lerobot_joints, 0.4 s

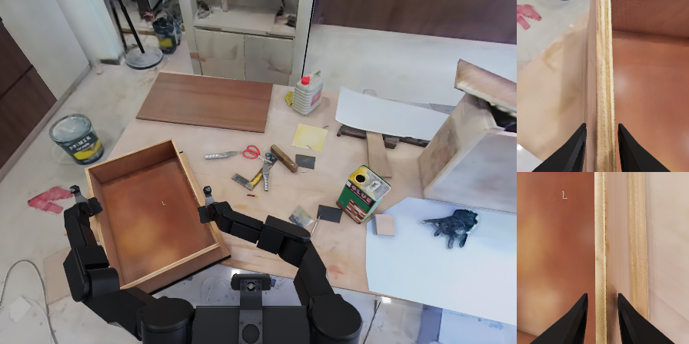R joints -55 -8 73 -71 -73 -44 50, 477 208 137, 29 49 -82, 41 -84 -36, 29. L joints 43 -52 -15 34 58 -10 -50, 518 679 135, 60 12 -79, 42 -89 18, 30. Camera -88 -12 1278, 57 -1 -82, 0 -100 1
{"right_j1.pos": -55.4, "right_j2.pos": -8.4, "right_j3.pos": 72.5, "right_j4.pos": -70.7, "right_j5.pos": -72.8, "right_j6.pos": -44.5, "right_j7.pos": 50.4, "right_grip.pos": 29, "left_j1.pos": 42.8, "left_j2.pos": -52.5, "left_j3.pos": -15.2, "left_j4.pos": 34.0, "left_j5.pos": 57.5, "left_j6.pos": -9.9, "left_j7.pos": -50.4, "left_grip.pos": 30}

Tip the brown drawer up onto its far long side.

{"right_j1.pos": -55.4, "right_j2.pos": -8.4, "right_j3.pos": 72.7, "right_j4.pos": -70.7, "right_j5.pos": -72.8, "right_j6.pos": -44.5, "right_j7.pos": 50.4, "right_grip.pos": 65, "left_j1.pos": 43.2, "left_j2.pos": -52.5, "left_j3.pos": -15.2, "left_j4.pos": 33.8, "left_j5.pos": 57.5, "left_j6.pos": -9.7, "left_j7.pos": -50.4, "left_grip.pos": 65}
